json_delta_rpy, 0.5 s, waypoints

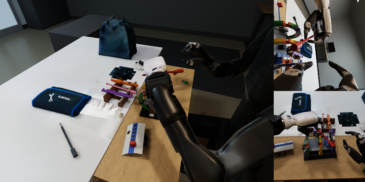R 354 -65 240, 75 65 -9, 21 -11 97, 31, tips 9 90 176, 9 142 189, -6 89 119, -24 94 123, -44 99 121. L 413 24 195, -12 -62 -77, 48 -72 50, 6, tips -13 108 174, -12 140 176, 3 103 116, 23 104 115, 41 111 118. Camera 312 608 570, 28 -72 -63, -93 -36 0

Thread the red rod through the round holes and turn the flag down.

{"right": {"position": {"x": -1.7, "y": 0.4, "z": 0.4}, "rotation": {"roll": 3.1, "pitch": 2.6, "yaw": -1.4}, "grip": 0.44, "thumb": {"thumb_x": 0.0, "thumb_y": 0.6, "thumb_z": -0.1}, "index": {"index_x": 0.0, "index_y": -0.2, "index_z": 0.0}, "ring": {"ring_x": 0.0, "ring_y": 0.0, "ring_z": -0.1}}, "left": {"position": {"x": 0.5, "y": 0.7, "z": 0.4}, "rotation": {"roll": -0.3, "pitch": 0.1, "yaw": 0.4}, "grip": 0.00, "thumb": {"thumb_x": 0.0, "thumb_y": -0.6, "thumb_z": 0.2}, "index": {"index_x": 0.0, "index_y": 0.7, "index_z": 0.3}}}
